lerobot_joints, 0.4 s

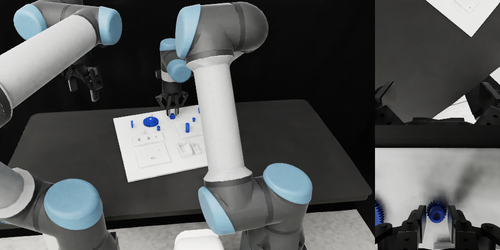R joints -172 -54 92 -128 -90 -2, 633 -26 39, 0 0 -100, 17 -99 0, 23. L joints -205 -117 116 -90 -90 19, 329 248 318, 0 0 -100, -69 -73 0, 85. Camera -576 66 824, 81 -10 -58, -13 -99 0
{"right_j1.pos": -172.0, "right_j2.pos": -53.9, "right_j3.pos": 92.0, "right_j4.pos": -127.9, "right_j5.pos": -90.3, "right_j6.pos": -1.7, "right_grip.pos": 27, "left_j1.pos": -204.7, "left_j2.pos": -116.9, "left_j3.pos": 116.3, "left_j4.pos": -89.6, "left_j5.pos": -89.6, "left_j6.pos": 18.7, "left_grip.pos": 100}

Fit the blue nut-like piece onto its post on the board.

{"right_j1.pos": -172.0, "right_j2.pos": -53.8, "right_j3.pos": 92.0, "right_j4.pos": -128.0, "right_j5.pos": -90.3, "right_j6.pos": -1.7, "right_grip.pos": 19, "left_j1.pos": -204.7, "left_j2.pos": -116.9, "left_j3.pos": 116.3, "left_j4.pos": -89.6, "left_j5.pos": -89.6, "left_j6.pos": 18.7, "left_grip.pos": 100}
